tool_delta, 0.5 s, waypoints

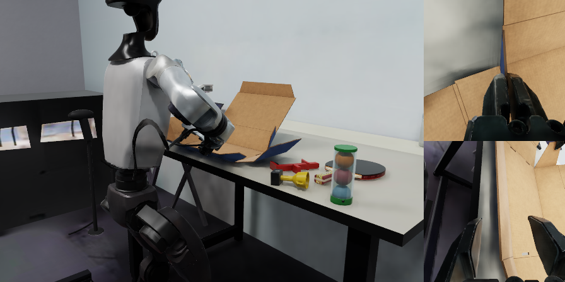R -13 256 1028, -18 45 87, 54 -70 47, 45. L -28 230 1380, 50 86 3, 42 -22 -88, 2. Camera 317, 0 23 97, 100 0 0

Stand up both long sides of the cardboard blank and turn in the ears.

R493504555504501503494 L500500500500500500498
